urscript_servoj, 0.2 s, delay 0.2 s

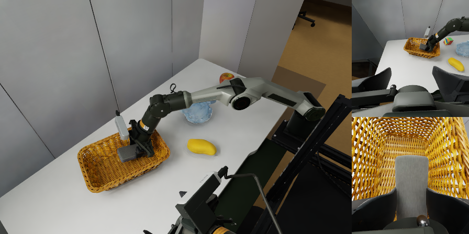R joints 46 156 -140 6 51 -30, 412 169 58, 23 42 -88, 95 -31 10, 51. L joints -1 1 -29 0 64 1, 111 306 270, 84 4 -54, 1 -100 -6, 100. Camera -9 418 738, 45 -52 -73, -75 -66 1
servoj([0.8089, 2.7280, -2.4508, 0.1062, 0.8913, -0.5186]) # right
rq_move(126) # right
servoj([-0.0156, 0.0180, -0.5002, 0.0075, 1.1107, 0.0249]) # left
rq_move(0) # left

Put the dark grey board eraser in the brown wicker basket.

servoj([0.8064, 2.7295, -2.4445, 0.1048, 0.8775, -0.5174]) # right
rq_move(228) # right
